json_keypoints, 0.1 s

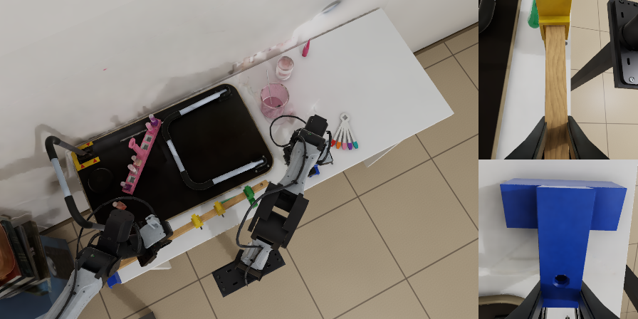R 202 -514 44, 0 1 -100, -99 13 0, 26. L 176 -77 113, -10 -66 -75, -98 -4 18, 16. Camera 15 -224 1249, 23 -12 -97, -45 -89 0
{"right": {"points": [202.4, -516.2, 164.3, 224.6, -517.4, 44.2, 179.5, -511.4, 44.4]}, "left": {"points": [188.3, 1.3, 202.9, 158.0, -78.2, 116.3, 193.5, -76.6, 109.9]}}

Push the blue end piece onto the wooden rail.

{"right": {"points": [203.4, -515.6, 199.9, 224.6, -517.9, 79.9, 182.3, -512.5, 79.9]}, "left": {"points": [188.3, 1.2, 202.9, 166.0, -77.9, 115.0, 185.6, -77.0, 111.4]}}
